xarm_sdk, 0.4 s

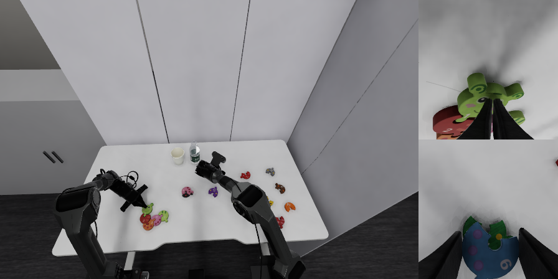R 456 -102 56, 45 -37 -81, -65 -76 -1, 49. L 303 269 27, -19 -51 -84, 67 -69 27, 0. Camera -81 -15 880, 69 -4 -72, -5 -100 1
right.set_servo_cartesian([455.9, -101.9, 55.6, -179.2, -35.5, -41.0])
right.set_gripper_position(414)
left.set_servo_cartesian([302.9, 268.7, 26.5, 162.3, 28.1, 35.7])
left.set_gripper_position(0)

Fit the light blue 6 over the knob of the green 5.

right.set_servo_cartesian([408.8, -50.5, 58.7, -182.0, -29.8, -20.7])
right.set_gripper_position(323)
left.set_servo_cartesian([301.5, 269.2, 22.6, 163.0, 28.0, 35.7])
